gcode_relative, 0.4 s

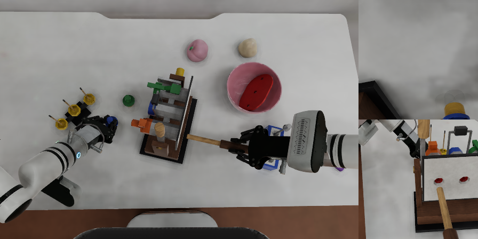R 263 -144 158, 17 69 -71, 97 -24 0, 18. L 344 165 59, 59 -34 -74, 49 87 -1, 17. Camera 149 3 782, 27 -3 -96, -1 -100 3

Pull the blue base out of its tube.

T1 G91 G1 X0.0 Y0.0 Z0.0 A0.0 B0.0 C0.0 S0.0
T2 G91 G1 X-0.9 Y-0.1 Z-12.2 A-0.1 B-0.2 C-0.1 S27.9
